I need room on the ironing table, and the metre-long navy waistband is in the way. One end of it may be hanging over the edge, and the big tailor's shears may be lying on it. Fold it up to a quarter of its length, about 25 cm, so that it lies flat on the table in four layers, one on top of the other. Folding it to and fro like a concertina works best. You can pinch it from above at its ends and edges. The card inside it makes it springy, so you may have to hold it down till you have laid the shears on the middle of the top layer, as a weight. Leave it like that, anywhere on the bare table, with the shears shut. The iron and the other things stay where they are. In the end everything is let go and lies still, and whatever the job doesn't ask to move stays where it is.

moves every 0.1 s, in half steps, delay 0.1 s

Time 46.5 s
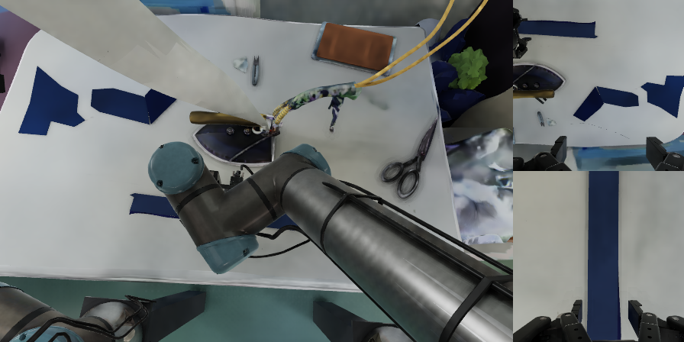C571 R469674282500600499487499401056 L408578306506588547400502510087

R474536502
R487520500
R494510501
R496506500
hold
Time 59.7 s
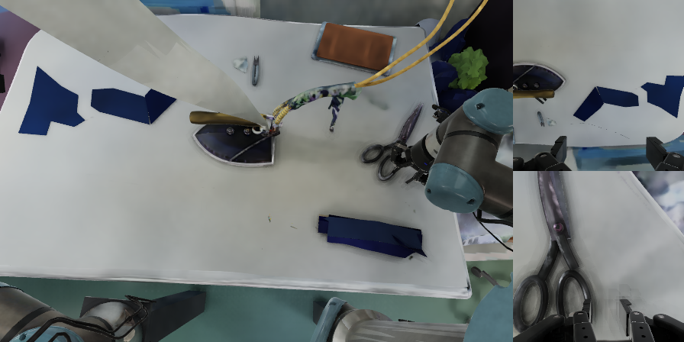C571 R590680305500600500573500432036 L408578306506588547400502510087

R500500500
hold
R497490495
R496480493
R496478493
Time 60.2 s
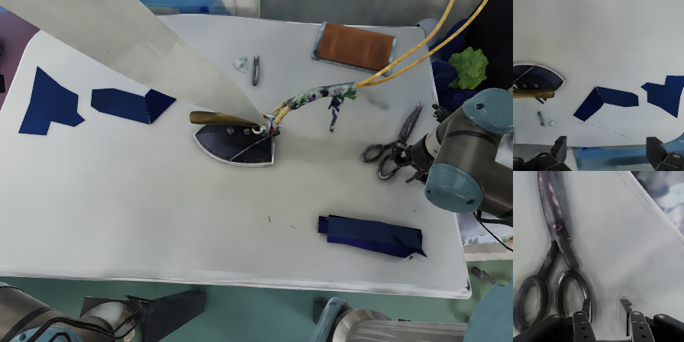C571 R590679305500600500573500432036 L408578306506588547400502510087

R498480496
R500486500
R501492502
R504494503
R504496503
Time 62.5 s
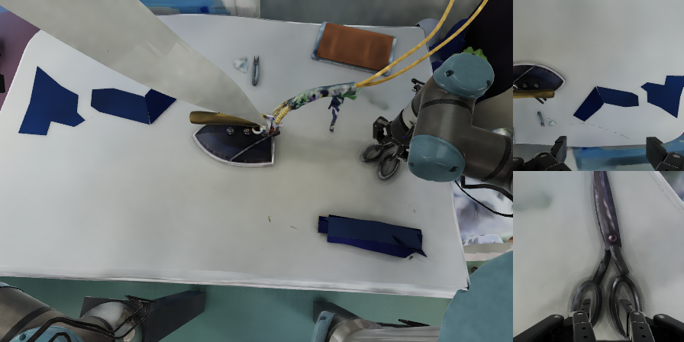C571 R580675319501600501573499431036 L408578306506588547400502510087

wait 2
R501508497499500503506
R500516496499500503506
R500520496497500504506
R500522496499500503506
R501522497
R501520497
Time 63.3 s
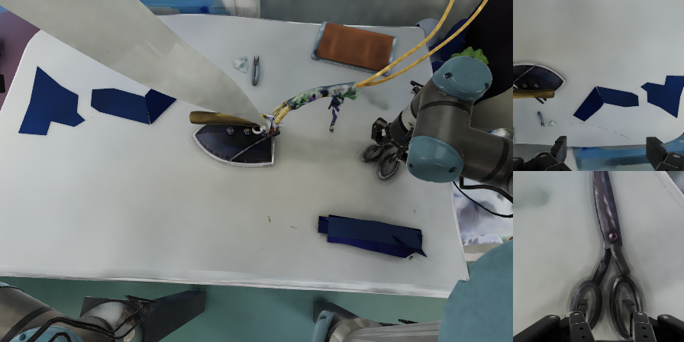C571 R580677318500600500573500431042 L408578306506588547400502510087

R499520498
R499518498
R499518498
R499518498
R501518502
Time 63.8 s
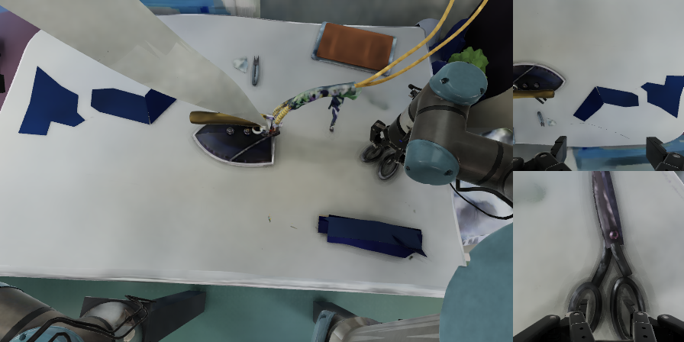C571 R580680318500600500573500431042 L408578306506588547400502510087

R504518503
R504514503
R504510503
R503506501
hold
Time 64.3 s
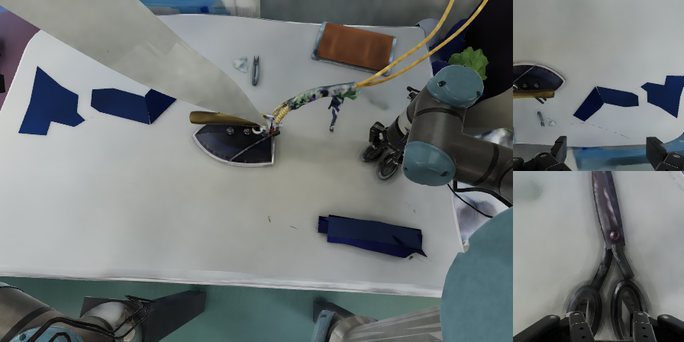C571 R580682319500600500573500431042 L408578306506588547400502510087

hold
R500500500500500500460
R500500500500500500460
R500500500498500501460
hold
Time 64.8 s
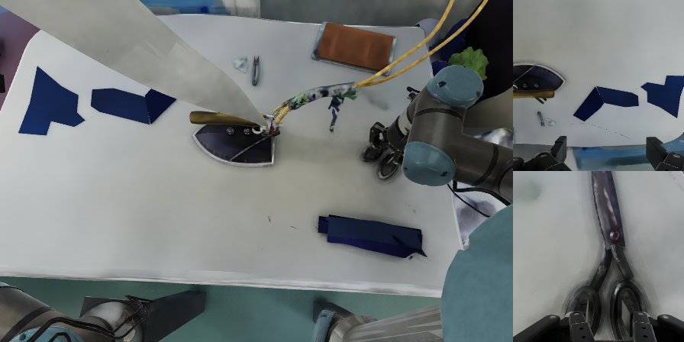C571 R580682319500600500573500431031 L408578306506588547400502510087

R500500500500500500469
R500500500500500500475
R500500500500500500475
R500500500500500500475
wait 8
R500480500
R500460500
R495440496
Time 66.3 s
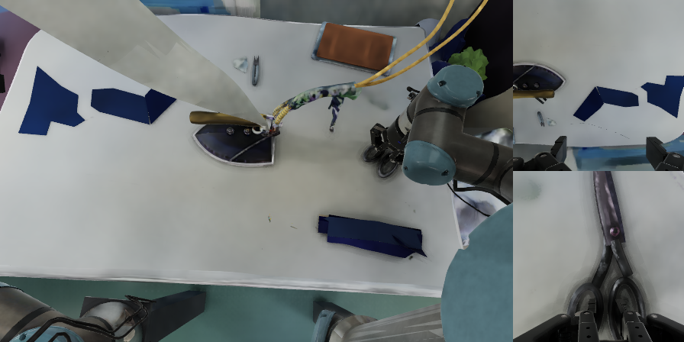C571 R580682318500600499573500431025 L408578306506588547400502510087

R492424493
R476428472500516500490
R460434453500528500490
R441444429499542498490
R426454408499552498490
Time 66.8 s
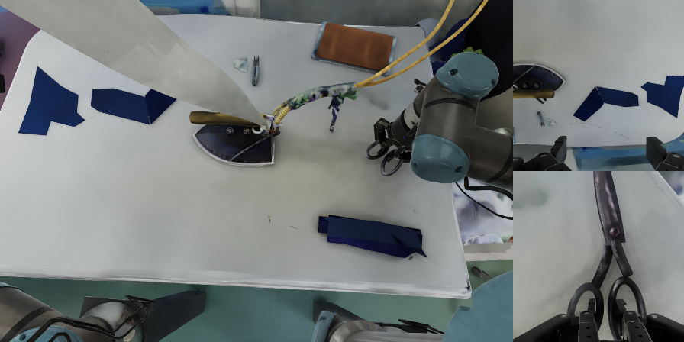C571 R578672316500600499569500428025 L408578306506588547400502510087

R418460396499558498490
R411462388501562497490
R411466384502564499490
R411468379502564499490
R417472374500564500490
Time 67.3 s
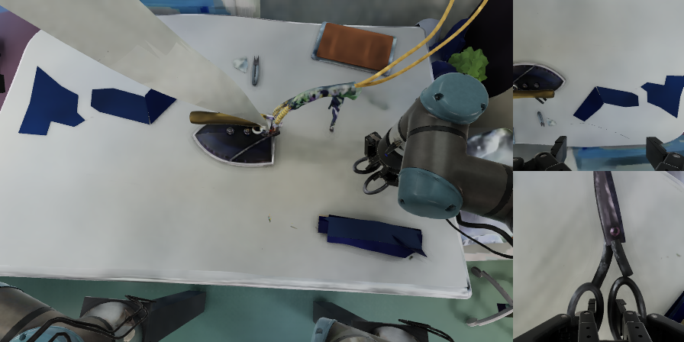C571 R564665299500600500541499409025 L408578306506588547400502510087

R424478370500564500490
R435484369500562500490
R445490371500558500490
R459494389500548500490
R468496406500540500490
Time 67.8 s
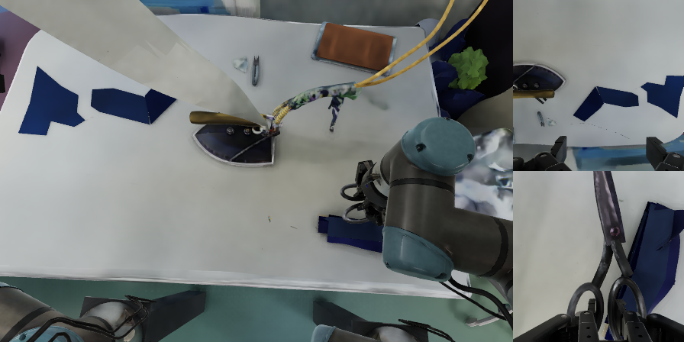C571 R555662282500600500513500401025 L408578306506588547400502510087

R479498437500528500490
R486500460500518500490
R494500479500510500490
R496500488
R497500495
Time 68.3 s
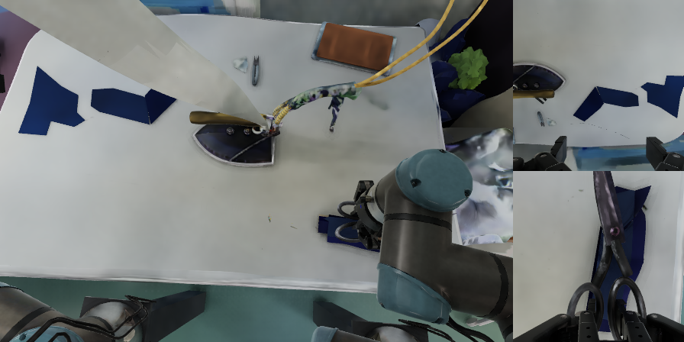C571 R552662273500600500499500400025 L408578306506588547400502510087

R498500496
hold
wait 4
R500522500
R501542497
R501554497
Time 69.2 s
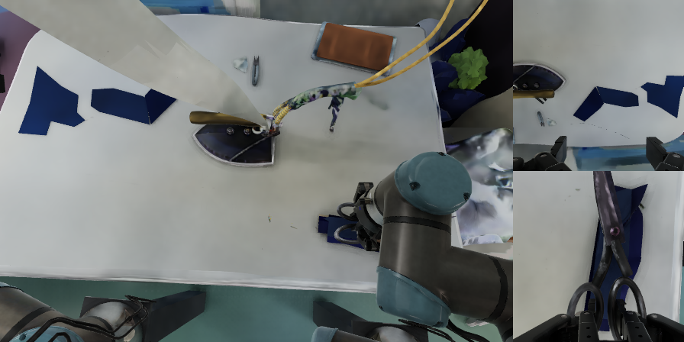C571 R551663272500600500498500400025 L408578306506588547400502510087

R501560497
R501558497
R500558500
R500552500
R500546500
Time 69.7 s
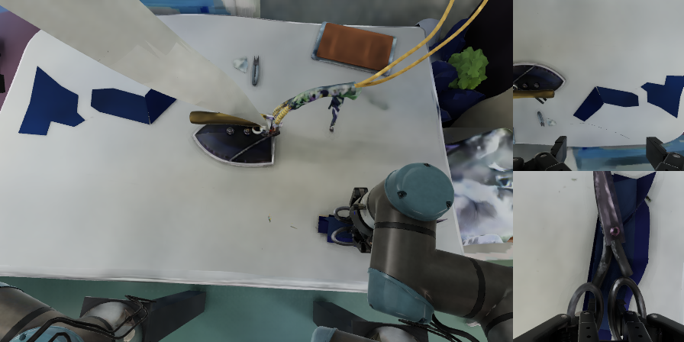C571 R551671272500600500498500400025 L408578306506588547400502510087

R500540500
R500534500
R500524500
R500516500
R500508500
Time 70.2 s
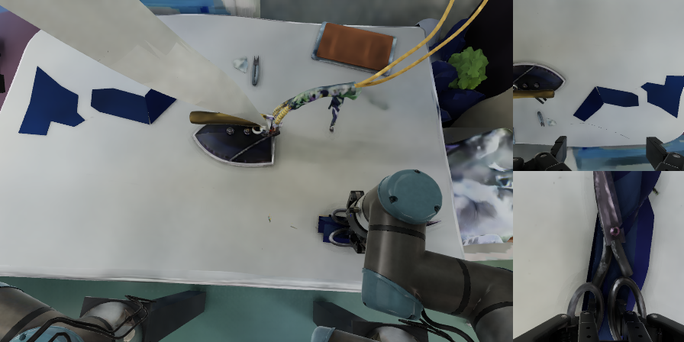C571 R551677272500600500498500400025 L408578306506588547400502510087

R501504502
hold
hold
hold
hold
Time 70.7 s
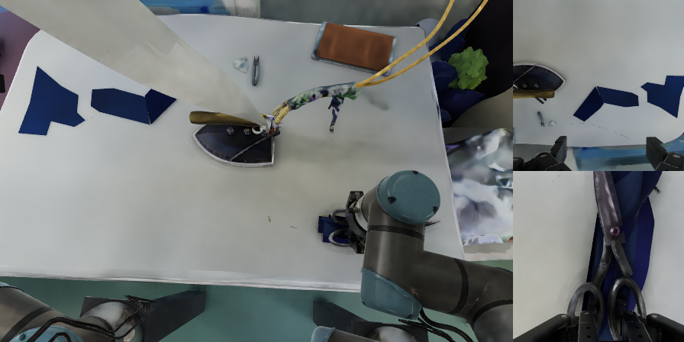C571 R551678272500600500498500400025 L408578306506588547400502510087

hold
hold
hold
hold
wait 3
R500502500
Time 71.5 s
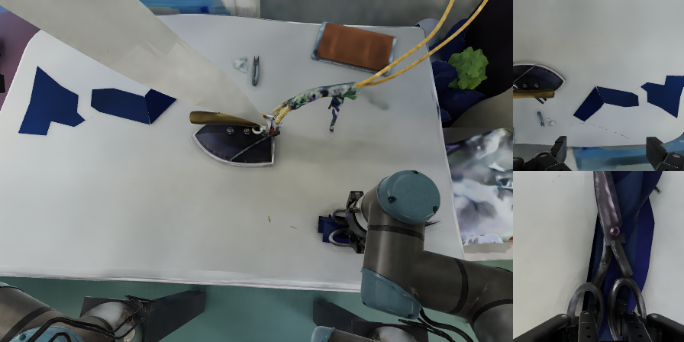C571 R551678272500600500498500400025 L408578306506588547400502510087

R500504500
R500506500499498498514
R500506500499498498509
R499504498499498498509
R499502498500500500509
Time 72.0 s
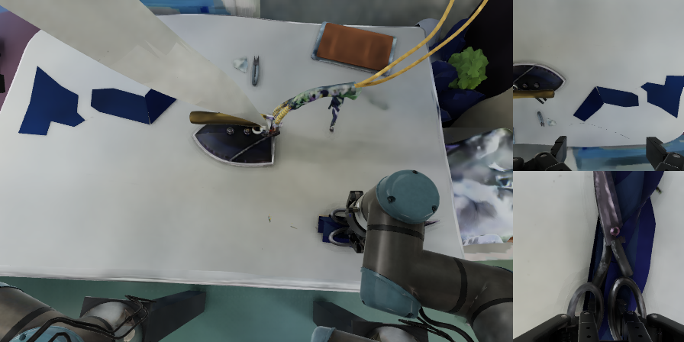C571 R552678272500600500499500400026 L408578306506588547400502510087

R499502498500500500507
hold
hold
hold
hold
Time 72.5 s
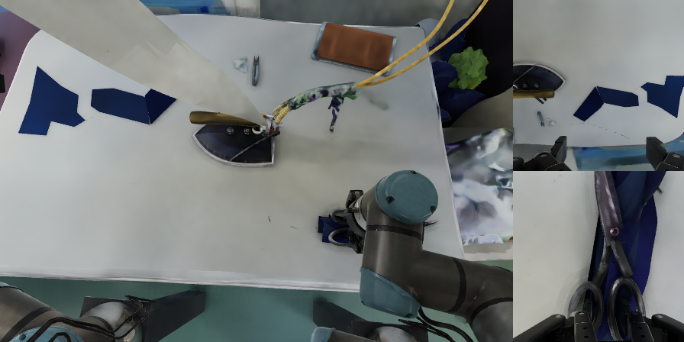C571 R552678272501600500499500400034 L408578306506588547400502510087

hold
hold
hold
hold
R500482500
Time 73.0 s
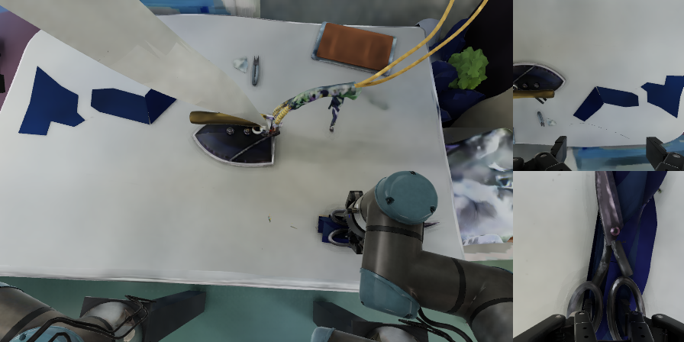C571 R551678272500600499499499400034 L408578306506588547400502510087

R500464500
R501442502
R502424504
R498396501500500500540
R496374497500500500540
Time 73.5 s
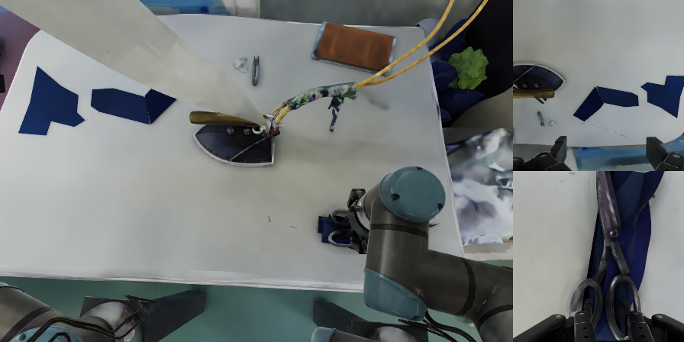C571 R551673272500600499499499400034 L408578306506588547400502510087

R486354489500500500540
R477338481500500500540
R470344477500500500540
R469354475500500500528
R473380478500500500515
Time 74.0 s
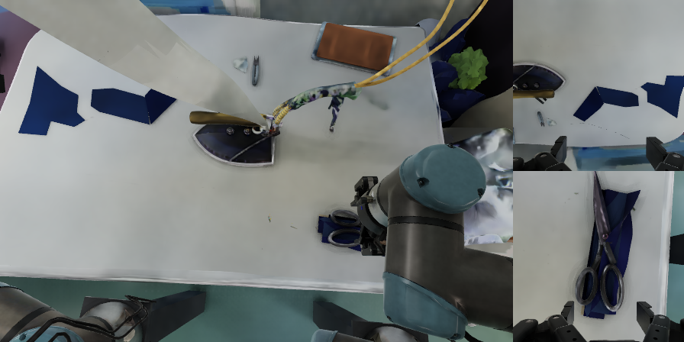C571 R549650270500600499499499400074 L408578306506588547400502510087

R477404482502500499514
R485436488502500499505
R492460493
R496476497
R499486498
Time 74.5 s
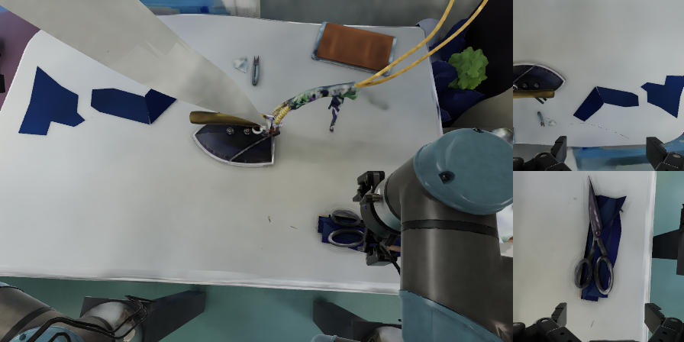C571 R546639267500600499499499400087 L408578306506588547400502510087

R500492500
R500494500
hold
hold
hold
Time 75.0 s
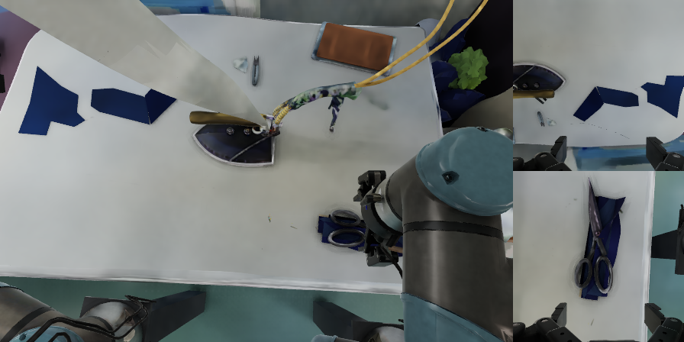C571 R546638267500600499499499400087 L408578306506588547400502510087

hold
hold
hold
hold
hold
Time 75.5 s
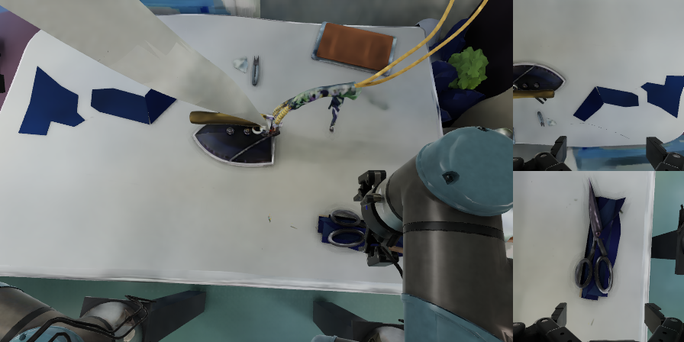C571 R546638267501600499499499400087 L408578306506588547400502510087

hold
hold
hold
hold
hold
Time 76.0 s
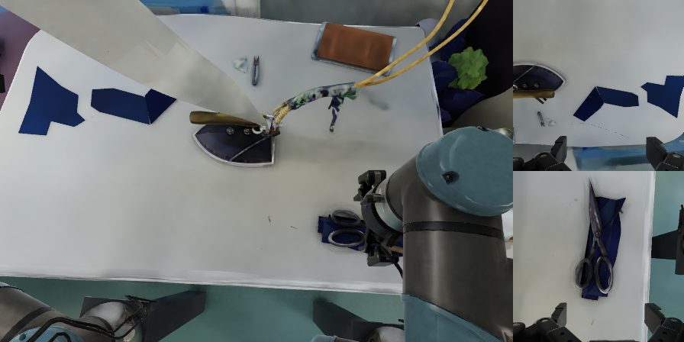C571 R546638267501600500499500400087 L408578306506588547400502510087

hold
hold
hold
hold
hold
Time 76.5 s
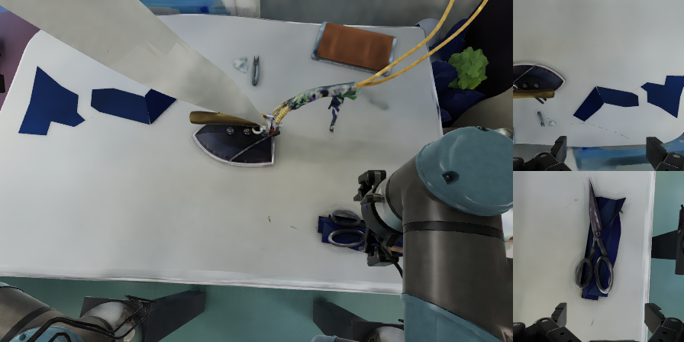C571 R546638267501600499499499400087 L408578306506588547400502510087

done
